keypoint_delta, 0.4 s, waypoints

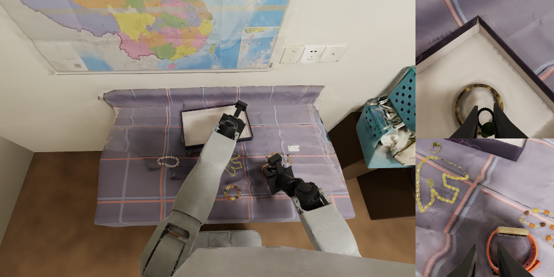R 230 788 228, -33 74 59, 87 -1 50, 21. L 118 802 461, 27 74 61, 87 7 -48, 15. Base. Head 0 65. Camera 859, 0 90 43, 100 0 0

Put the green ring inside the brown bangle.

R500519494496500498504501501 L504524503494503499502504494 B500500499
